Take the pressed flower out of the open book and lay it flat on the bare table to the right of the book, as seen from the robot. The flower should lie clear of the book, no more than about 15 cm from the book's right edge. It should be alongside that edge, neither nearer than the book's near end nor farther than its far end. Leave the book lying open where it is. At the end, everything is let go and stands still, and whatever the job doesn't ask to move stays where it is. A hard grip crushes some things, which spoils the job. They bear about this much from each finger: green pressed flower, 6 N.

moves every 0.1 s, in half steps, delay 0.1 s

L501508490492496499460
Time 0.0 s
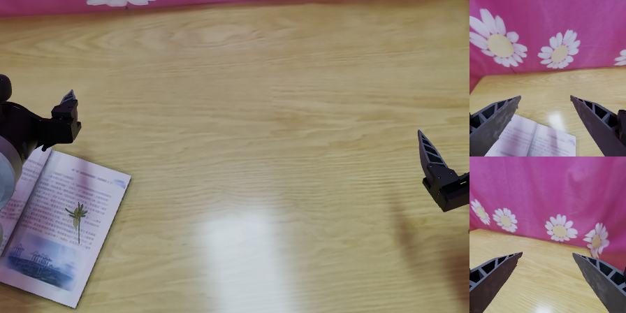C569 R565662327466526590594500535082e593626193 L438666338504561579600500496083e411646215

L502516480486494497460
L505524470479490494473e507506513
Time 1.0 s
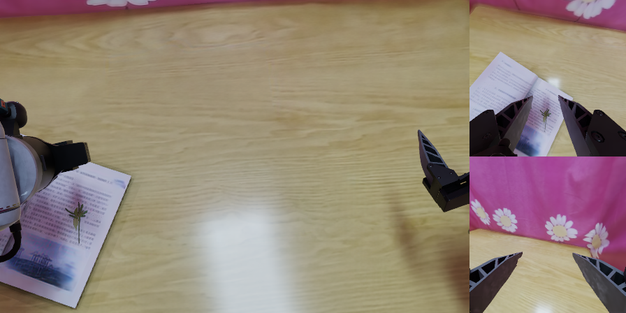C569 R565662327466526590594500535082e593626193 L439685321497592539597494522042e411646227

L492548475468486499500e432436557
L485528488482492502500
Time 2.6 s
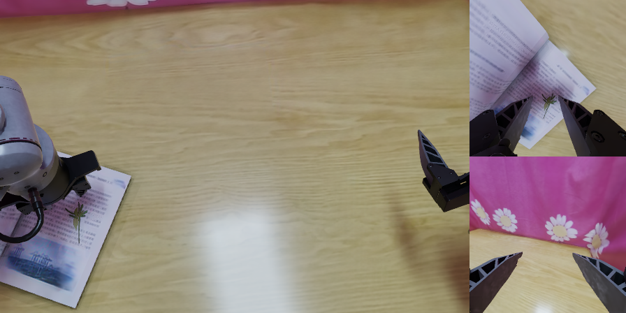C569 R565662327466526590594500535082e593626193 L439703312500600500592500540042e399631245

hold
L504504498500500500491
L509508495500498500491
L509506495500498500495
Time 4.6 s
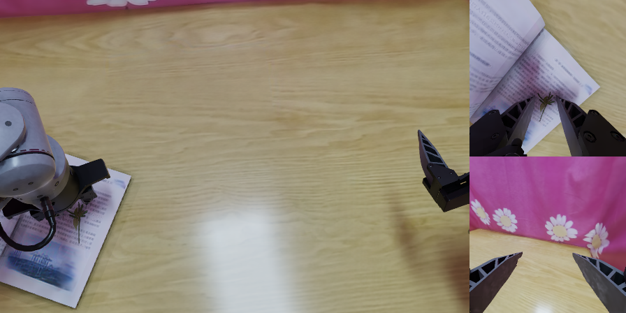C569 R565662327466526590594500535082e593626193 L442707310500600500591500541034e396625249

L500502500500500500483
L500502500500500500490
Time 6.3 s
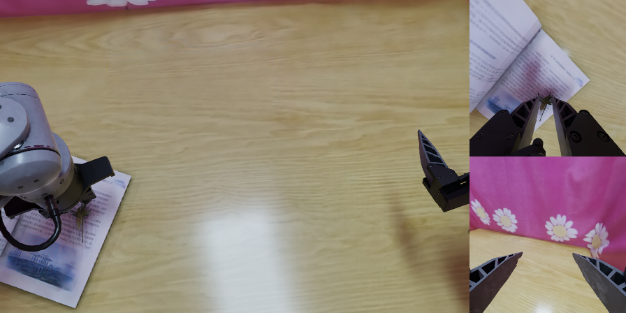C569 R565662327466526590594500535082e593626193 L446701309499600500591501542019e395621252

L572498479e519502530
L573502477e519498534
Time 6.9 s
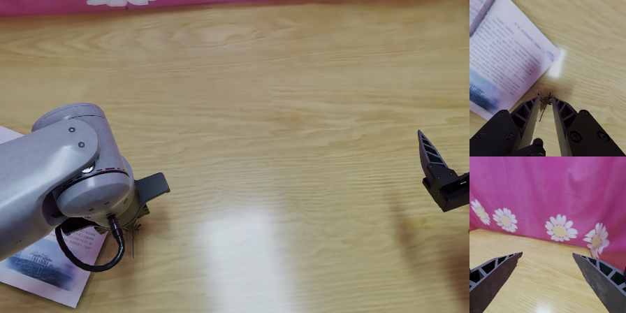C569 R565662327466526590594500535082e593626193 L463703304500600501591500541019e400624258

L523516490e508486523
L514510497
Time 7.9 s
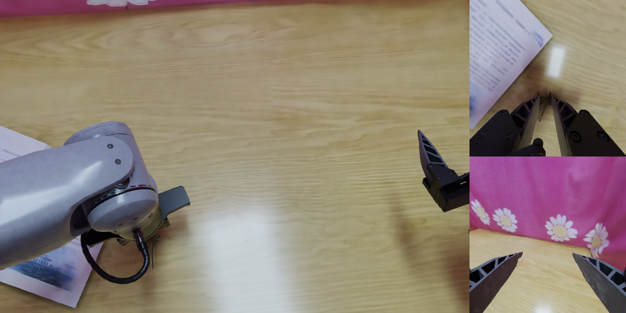C569 R565662327466526590594500535082e593626193 L469709301500600500591500541019e403622264

hold
hold
L502500500500500500523
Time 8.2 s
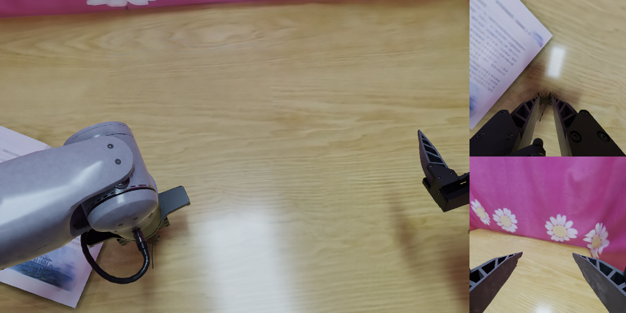C569 R565662327466526590594500535082e593626193 L469709302500600500591500541019e403622264

L502500500500500500523
L500498500500500500513
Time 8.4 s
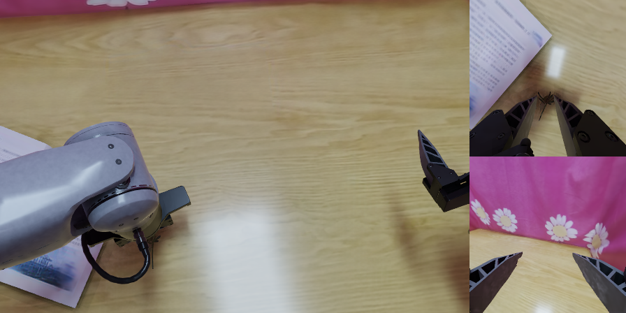C569 R565662327466526590594500535082e593626193 L469709302500600500591500541034e403622264

L500496500
L500476500e493474513
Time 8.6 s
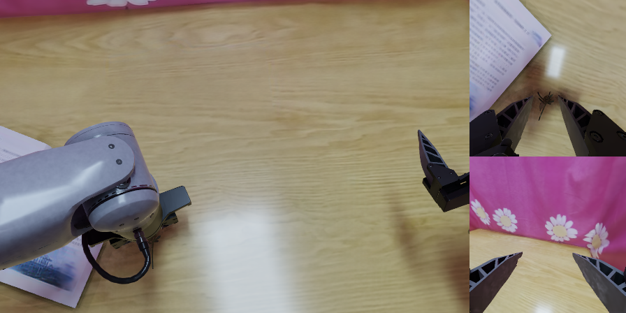C569 R565662327466526590594500535082e593626193 L469709301500600500591500541041e403622264

L500456500e488464515
L497426508
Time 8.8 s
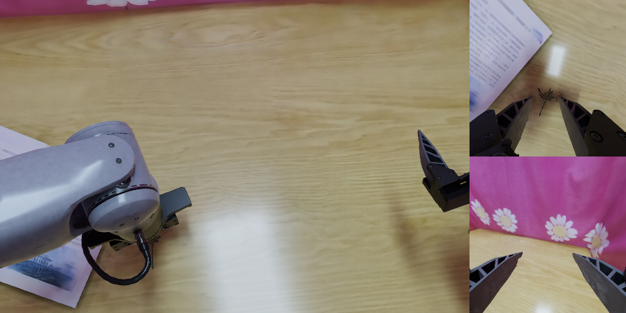C569 R565662327466526590594500535082e593626193 L469706301500600499591500541041e403620265

L497408506
L499416508
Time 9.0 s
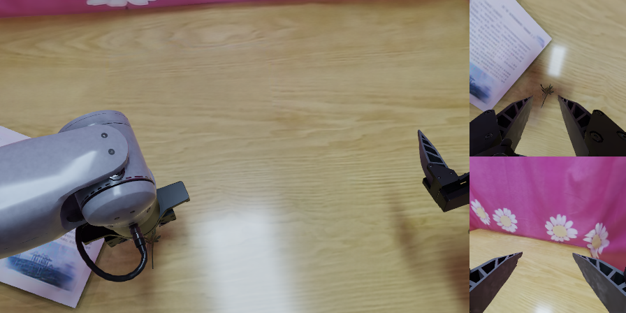C569 R565662327466526590594500535082e593626193 L469699300499600499591501541041e401616266

L499432508e487452513
L500464504e493464511
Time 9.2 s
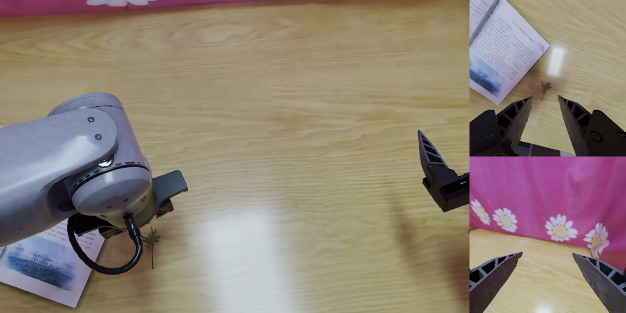C569 R565662327466526590594500535082e593626193 L469691301500600499591500541041e400613266

L497486510
hold
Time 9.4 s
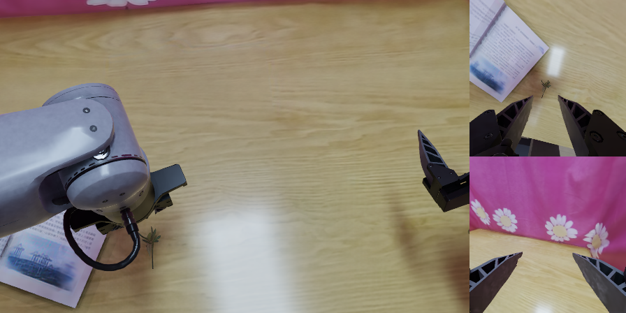C569 R565662327466526590594500535082e593626193 L469688301500600500591500541041e399609268

hold
hold
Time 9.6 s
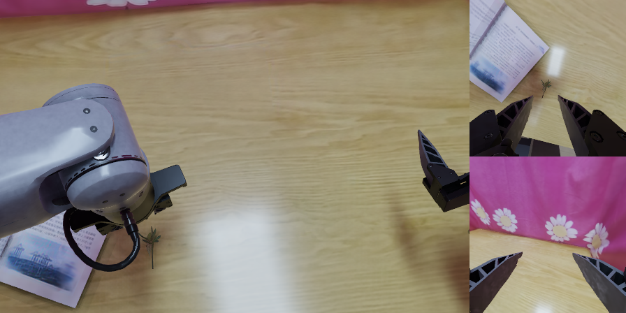C569 R565662327466526590594500535082e593626193 L469688301500600500591500541041e399609268

hold
hold
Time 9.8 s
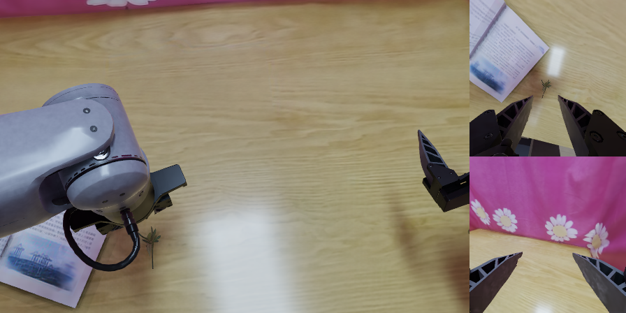C569 R565662327466526590594500535082e593626193 L469688301500600500591500541041e399609268

hold
hold
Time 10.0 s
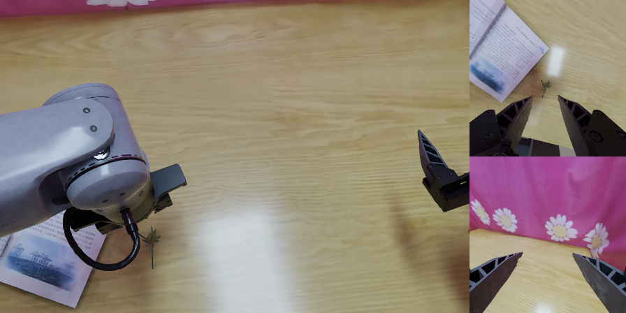C569 R565662327466526590594500535082e593626193 L469688301500600500591500541041e399609268

hold
hold
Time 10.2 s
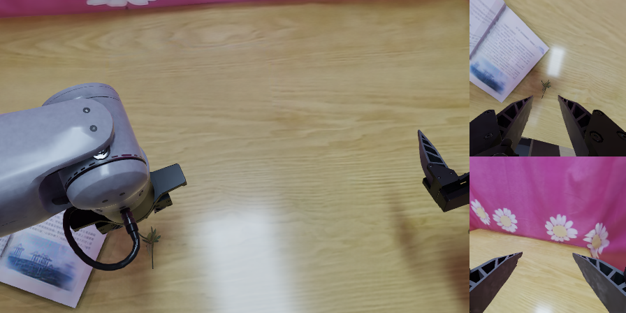C569 R565662327466526590594500535082e593626193 L469688301500600500591500541041e399609268

hold
hold
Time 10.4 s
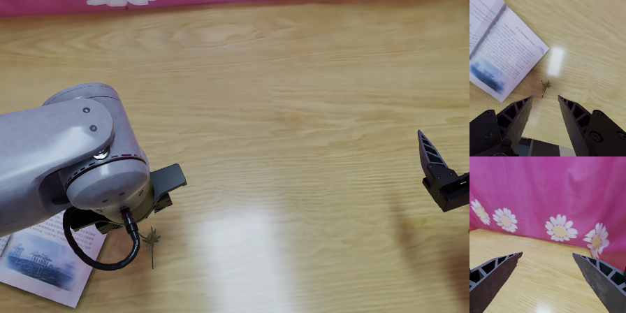C569 R565662327466526590594500535082e593626193 L469688301500600500591500541041e399609268

hold
hold
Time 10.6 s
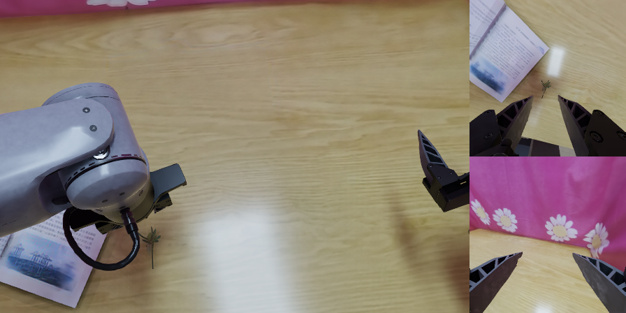C569 R565662327466526590594500535082e593626193 L469688301500600500591500541041e399609268

done
